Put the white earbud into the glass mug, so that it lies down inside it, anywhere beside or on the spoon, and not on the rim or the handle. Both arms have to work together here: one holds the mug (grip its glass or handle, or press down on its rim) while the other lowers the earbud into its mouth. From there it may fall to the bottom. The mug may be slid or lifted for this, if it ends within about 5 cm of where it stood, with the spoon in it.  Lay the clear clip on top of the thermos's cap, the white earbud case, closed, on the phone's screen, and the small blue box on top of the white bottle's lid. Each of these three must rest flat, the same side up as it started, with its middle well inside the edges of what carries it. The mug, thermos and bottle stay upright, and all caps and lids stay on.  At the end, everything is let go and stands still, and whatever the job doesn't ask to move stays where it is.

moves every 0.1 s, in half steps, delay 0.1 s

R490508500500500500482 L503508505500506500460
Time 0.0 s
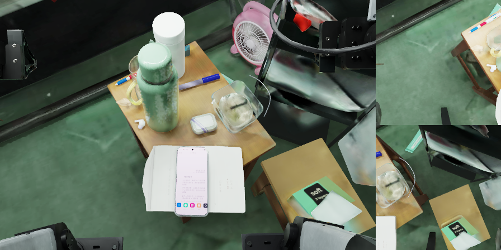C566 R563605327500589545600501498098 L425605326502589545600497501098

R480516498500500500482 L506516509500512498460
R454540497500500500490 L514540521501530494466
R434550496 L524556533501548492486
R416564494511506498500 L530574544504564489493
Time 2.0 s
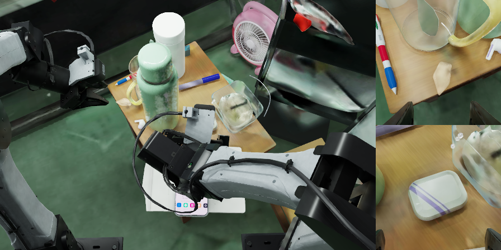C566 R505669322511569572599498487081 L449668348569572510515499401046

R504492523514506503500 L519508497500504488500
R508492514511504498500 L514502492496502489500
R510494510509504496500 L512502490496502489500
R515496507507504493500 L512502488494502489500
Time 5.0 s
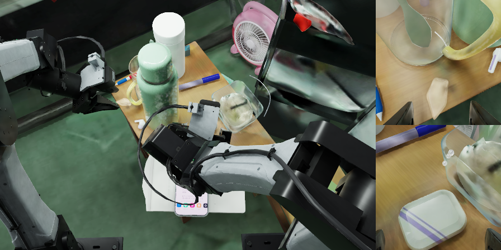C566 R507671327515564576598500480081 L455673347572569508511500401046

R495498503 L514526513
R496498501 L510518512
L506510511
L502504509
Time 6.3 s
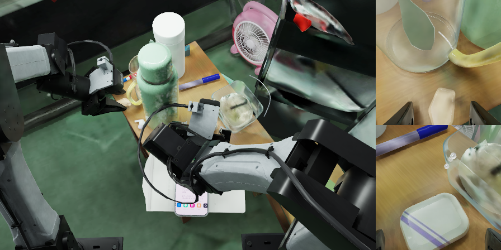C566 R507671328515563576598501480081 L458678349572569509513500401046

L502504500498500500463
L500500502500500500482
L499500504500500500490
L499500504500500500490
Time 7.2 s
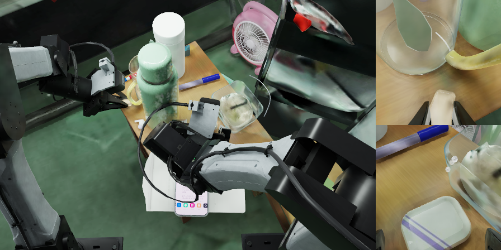C566 R507672329515562577598501480081 L458678348573568508512498401019

R501534516 L495398526
R495526515 L494376521
R492516509 L488352512509496504490
R493510505 L483338503513490505490
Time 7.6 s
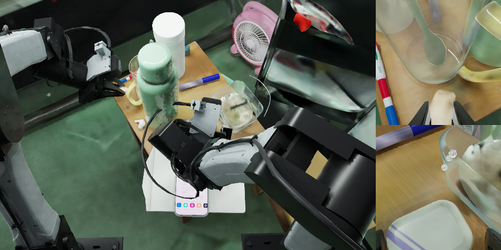C566 R508676332516563576598501480081 L458667353573568508512499401019

R496508501 L485328491515488507490
R498510500 L484326487515484507490
R500510498 L490328480513482507490
R500510498 L495334471509482506490
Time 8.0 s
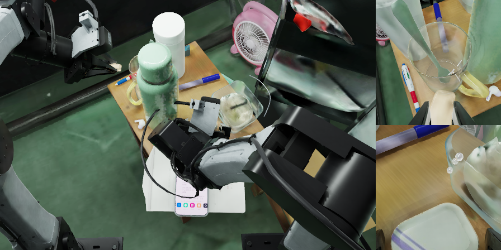C566 R508676333514562577598502480081 L458640352571567519517509402019

R500512498 L509340463506482503490
R500510498 L522344459504482503490
R500510498 L541356453500484500490
R501512496 L558366450496486499490
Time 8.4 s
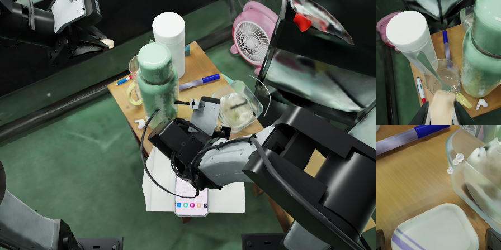C566 R508676333514562577598502480081 L462616348571565526524512404019

R501512496 L568392452490490498490
R501512496 L573414457486490499490
R501510496 L570450462484492501490
R501510496 L565476467483492505490
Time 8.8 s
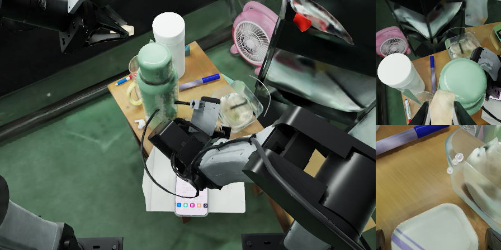C566 R508676333514562577598502480081 L475604342573565521524505403019

R500510498 L542504481489492506490
R500510498 L525520495497490507490
R500508498 L507526505503490507490
R500508498 L498522512509490508490
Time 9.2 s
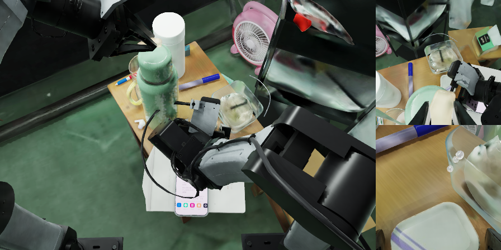C566 R508677332514562577598502480081 L485609337573568512523492403019

R500508498 L495498515515492505490
R500508498 L493484513519494506490
R500508498 L492476511520496504490
R500508498 L490476508517496505490
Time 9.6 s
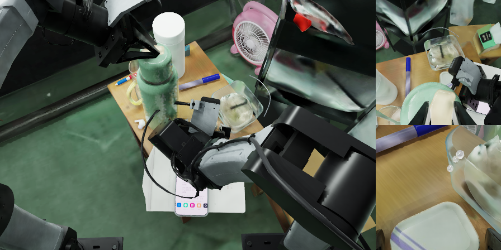C566 R508677332514562577598502480081 L485612338572568513525492404019

R500508498 L491478506515496505490
R500506498 L491480506515496505490
L491480506515496505490
L491480506515496505490
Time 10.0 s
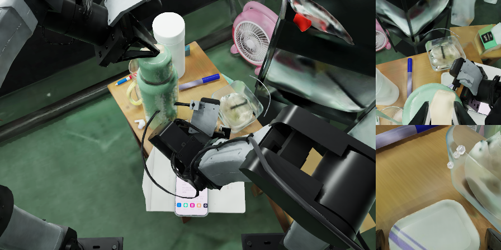C566 R508678332514563576598501481081 L485611338572568513525492404019

L489480504513496505490
L489480504513496505490
L489480504513496505490
L491480504513496505490
L491480504513496505490
L489480504513496505490
L489480504515496505490
L489480504515498505490
L489480504515498505490
L491480504515498505490
L491480504513496505490
L491480504513496505490
L491480504515498505490
L489480504515498505490
L491480504515498505490
L491480504515498505490
L491480504513496505490
L489480504515496505490
L489480504515498505490
R500500500500500500473 L491480504515498505490
R500500500500500500473 L491480504515498505490
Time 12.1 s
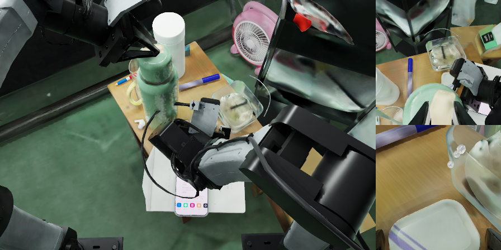C566 R508678332514563576598501481075 L485611338572568514525492404019

R500500500500500500485 L491480504515498505490
R500500500500500500488 L491480504515498505490
R500500500500500500488 L491480504515498505490
R500500500500500500488 L491480504513498505490
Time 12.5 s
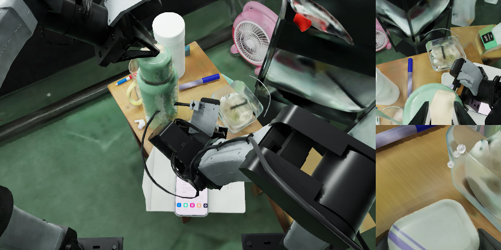C566 R508678332514563576598501481066 L485611338572568514526493404019

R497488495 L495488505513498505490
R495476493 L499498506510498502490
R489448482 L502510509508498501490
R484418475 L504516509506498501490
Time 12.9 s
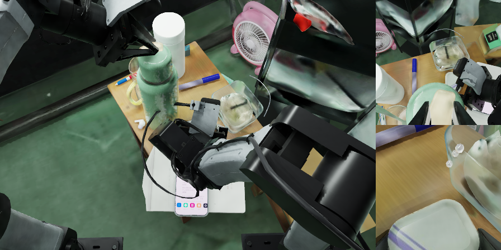C566 R509677331516564575598499480066 L485611338571568517526497403019

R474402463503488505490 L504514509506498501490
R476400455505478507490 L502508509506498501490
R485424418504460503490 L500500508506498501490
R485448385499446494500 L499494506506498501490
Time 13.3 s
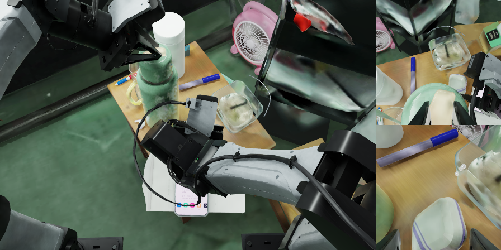C566 R504664326507563578599505488055 L485614338571568516526496403019

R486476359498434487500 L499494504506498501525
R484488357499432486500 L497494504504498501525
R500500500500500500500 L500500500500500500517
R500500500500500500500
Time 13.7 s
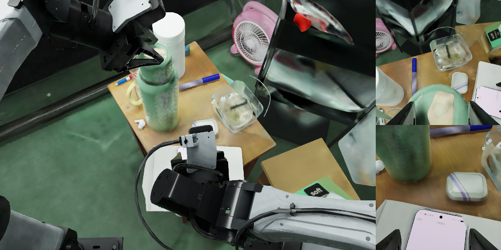C566 R500659306482562576598504520055 L486614339571568517526497403043

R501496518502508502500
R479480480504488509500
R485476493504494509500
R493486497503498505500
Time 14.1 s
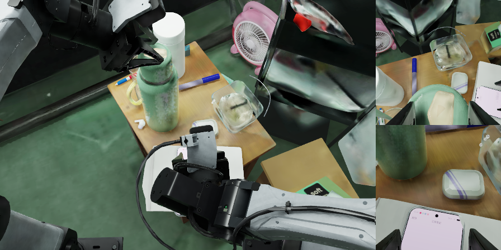C566 R502660308486563576599502517055 L486614339571568517526497403043

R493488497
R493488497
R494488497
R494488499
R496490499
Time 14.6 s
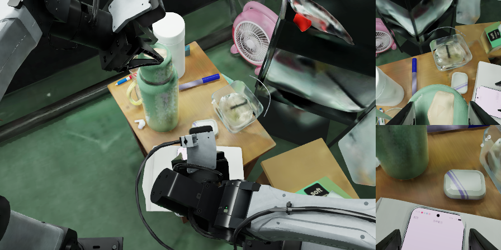C566 R501660307485563576598502517055 L486614339571568517526497403043

R496488499
R496490499
R501488506501504504527 L496490499
R505488515499508504527 L492478499
R517488538496520501515 L483458495
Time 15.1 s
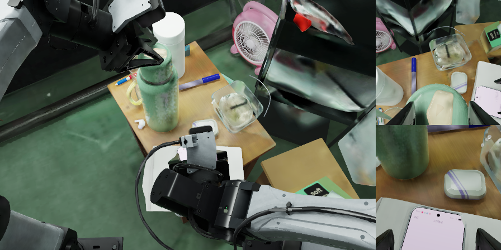C566 R501660308485563576598502517073 L485614338571569516526496403043

R526490558492532500500 L474438495
R523496563488534500500 L466442496505500497500
R516504558486532501500 L467460494505498495500
R508520546487520502500 L462494487506496491500
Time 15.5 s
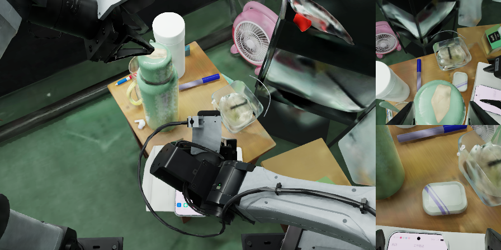C566 R506661316499566575600500501081 L482605338571568519527500404043

R501532539491512504500 L455510481512494488500
R495528528495504505500 L443542479517494487500
R487518524499500508500 L437562486521496486500
R485506515501498506500 L442584497521500486500
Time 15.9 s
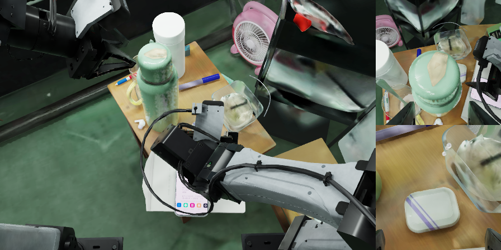C566 R508666321506571571600499492081 L473611333572566524533498406043

R488502508 L444598504519502485500
R493498505 L452602505521504488500
R495498503 L457602502521504488500
R495498503 L462604499521504488500
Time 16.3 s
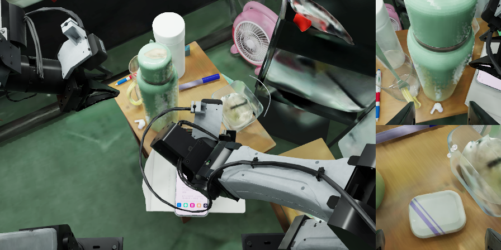C566 R507667323505571571600501492081 L463631331574562526537496407043

R495498503 L464606499521504488500
R495498503 L469614502516504489500
R495498503 L473622503514504488500
R495498503 L486610508514506488500
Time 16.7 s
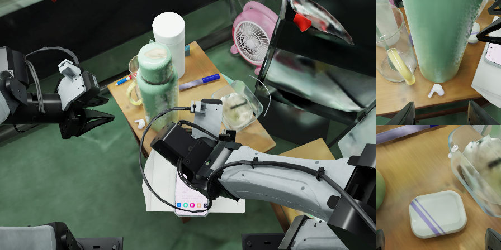C566 R507667323505570571600501493081 L457651328577558528537495407043

R495498503 L498598512516508489500
R495498503 L518572522518508491500
R497498504 L532554526518508493500
L534532527515506495500
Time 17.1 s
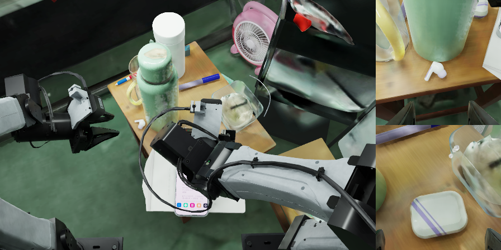C566 R507667323504570571600501493081 L456668328579555527535495407043

L532520524511504494500
L519508518507500493500
L510504510503498493500
L506500503500498492500
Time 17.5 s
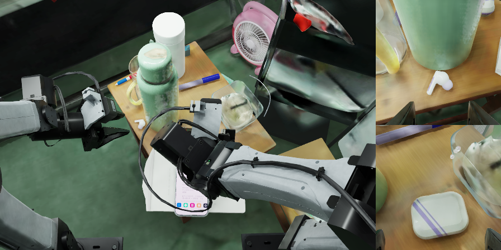C566 R507667323504570571600501493081 L461672330580554528532501405043

L506502499497498493500
L507502497495500493500
L507502495495500493500
L505502495495500493500
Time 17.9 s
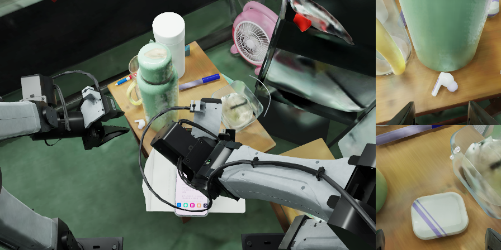C566 R507667323504570571600501493081 L461671331580553529533502406043

L505502495495500493500
L505502495497500493500
L505502495497500493500
L507502493497502493500
L507502493495502493500
L507502493495502493500
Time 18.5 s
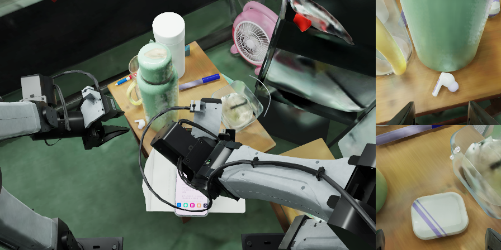C566 R507667323504570571600501493081 L461671332580553529533502406043

L505502493495500493500
L505502493495500493500
L505502493495502493500
L507502493495502493500
L507502493495502493500
L507502495497502493500
L507502495497502493500
L507502495497502493500
L505502493497502493500
L505502493495500493500
L505502493495500493500
L507502493495502493500
R501508504 L513506494497502493500
R502518511 L521512498497502493500
R503532517500498500500 L528518501495502493500
R504544521 L534524502495504493500
R505544519 L533526506497502495500
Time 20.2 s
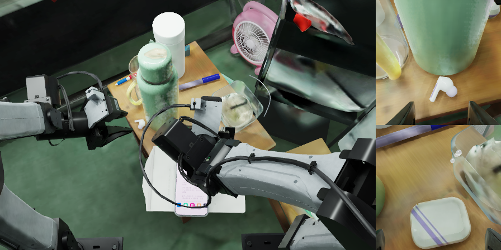C566 R507669325504570571600502492081 L463673332580553528532501405043

R499538518 L531526510
R493528515502494502500 L524522511
R494522511502494502500 L516518511
R497516504 L506514509
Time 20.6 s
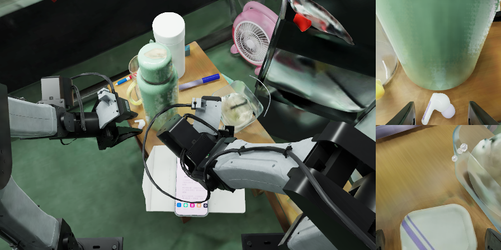C566 R507674329504570571600501493081 L468676333582551526530500405043

R500510500 L501512504
R501508496 L500512500
R505510495 L500514498
R505512493 L499514496
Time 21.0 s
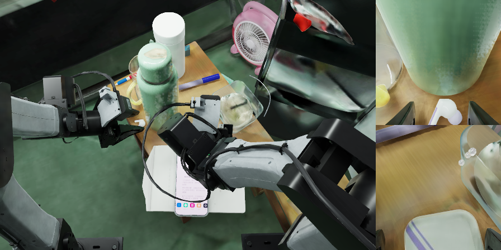C566 R507675330502570572600503494081 L469676334582551528531501405043

R507512493 L499514496
R507512493 L499514496
R508512491 L499514496
R508512491 L499514496
R508512491 L499514496
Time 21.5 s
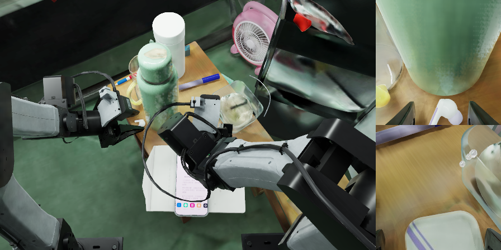C566 R506674330502569572600503495081 L469676334582551528531501405043

R508512491 L499510496
R508512491 L500506498
R505510493
R501506496
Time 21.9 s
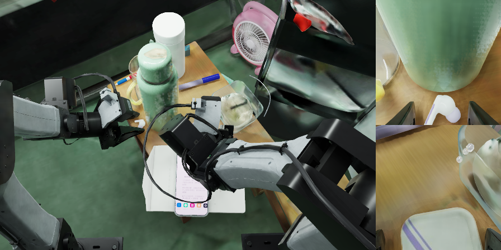C566 R507676329502570571600502495081 L468677333581551527532500405043

hold
hold
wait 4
L502504498
L506508501
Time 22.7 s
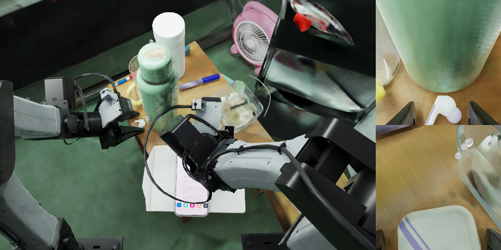C566 R507676329503570571600502495081 L469677334581551527532500405043

R500500500500500500495 L506508501500500500495
R500500500500500500495 L504504503500500500495
R500500500500500500494 L500502502500500500494
R500500500500500500494 L498502500498500500494
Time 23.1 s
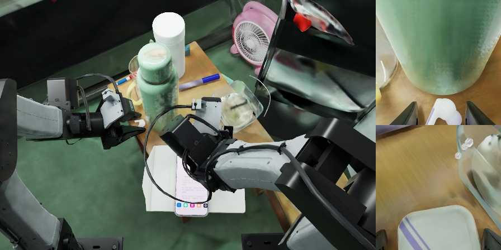C566 R507676329503570571600502495076 L469678334582551527531500405038

R500500500500500500494 L498502500498500500494
R500500500500500500494 L498502498498500500494
R500500500500500500494 L500502498498500500494
R500500500500500500494 L500502498498500500494
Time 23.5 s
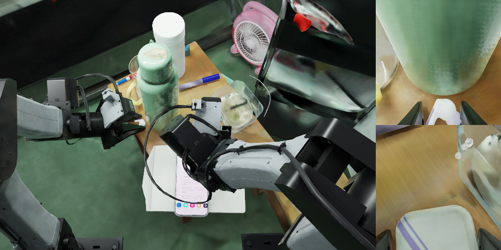C566 R507676329503570571600502495068 L469678334582551527531500405029

R500500500500500500494 L498502498498500500494
R500500500500500500494 L498502498498500500495
R500500500500500500495 L498502498498500500495
R500500500500500500495 L500502498498500500507
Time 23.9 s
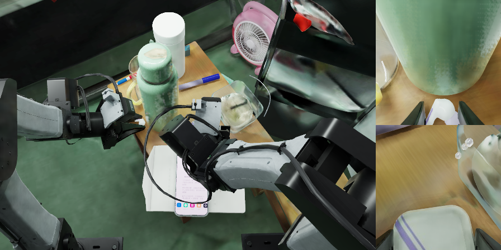C566 R507676329503570571600502495064 L469678334582551527531500405027

R498488500500500500507 L496490497
R498474498 L495480495
R493444495 L491458494
R489414492 L487436493
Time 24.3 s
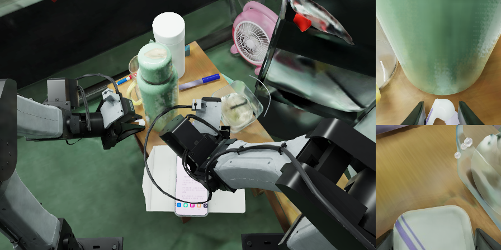C566 R508676328503571570600501495064 L470678333582551526531498405027

R482400478503486505500 L486408497
R487402461503474505500 L490390500
R494430422500456500500 L486382497500502512500
R494452393499440494500 L481380494492502523500
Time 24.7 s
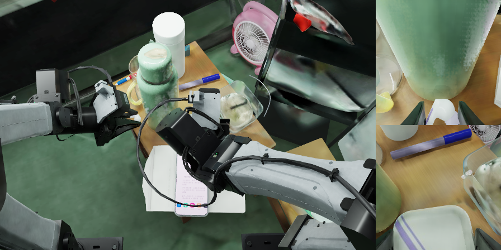C566 R505661326494568573600506502064 L468666332581552526532499405027

R492484366498430487500 L470392507486502532500
R490498360499426486500 L464408509479504537500
R491516376499432486500 L465438522469508535500
R495526397498440487500 L469456535465512534500
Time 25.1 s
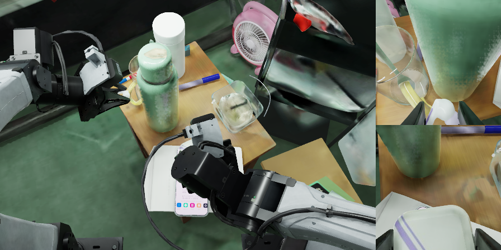C566 R501656303466568566591504542064 L464646339572565525531502405027

R497540438500458490500 L481480547462516538500
R496546467499470494500 L493488550463520544500
R492540490500484500500 L503490539471520545500
R481526503501490506500 L505490527479518547500
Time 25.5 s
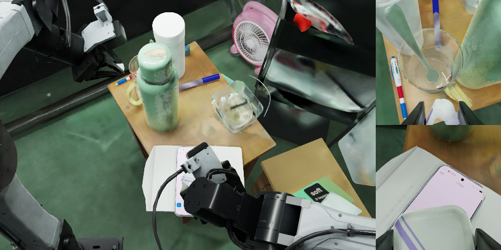C566 R503664295461572558582498557064 L463644352562578512525494403027

R476504508504494511500 L497494506485512538500
R478490508504498511500 L492494499488508530500
R480482507504498511500 L487496492490504519500
R485482505504500511500 L485494491493502513500
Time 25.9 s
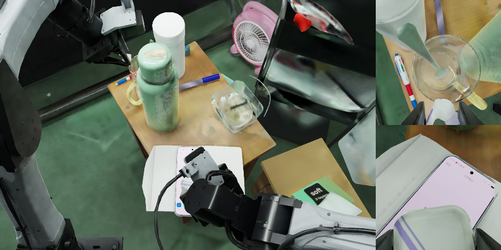C566 R501668295459572556580498560064 L465644356548588503519493402027

R487484504502500509500 L489492492497502507500
R489486504502500509500 L493490495
R491486504503500507500 L494488497
R491486504503500507500 L496488499
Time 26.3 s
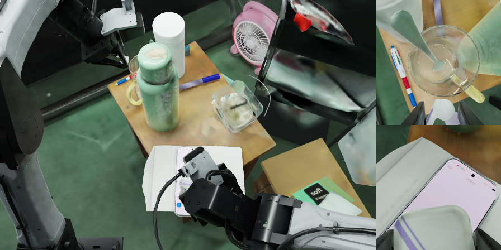C566 R501668295459571557580499560064 L464645356544590500519491402027

R491486502503500507500 L498486500
R491486504503500507500 L498486500
R491486504503500507500 L498486500
R491486504503500507500 L498488500
R491486504503500507500 L498488500
R491486504503500507500 L498488500
R491488502503500507500 L498488500
R493488503503500507500 L498488500
R493488503501500506500 L498488500
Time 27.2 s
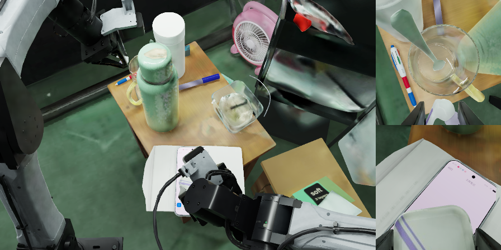C566 R501667295458571557580499560064 L464644355544590500519491402027

R493488503 L498490500
R493490503 L498494500
R493488503
R493488503
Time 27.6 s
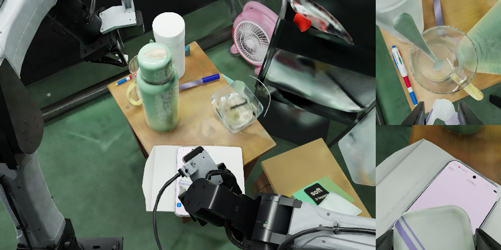C566 R501667295458571556580500560064 L464643355544590500519491402027

R493488503
R495488503
R495488503
R495488503
R495488503
R495488503
R495490503
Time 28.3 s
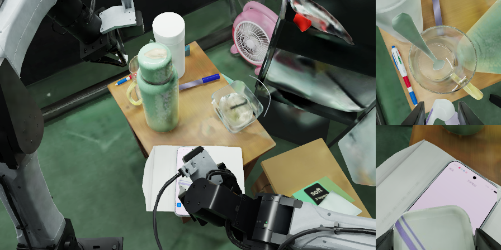C566 R500667295457571557580500560064 L464643355544590500518491402027

R495494503
R496496501
R496496501
R495502503
R493508505
R493516505
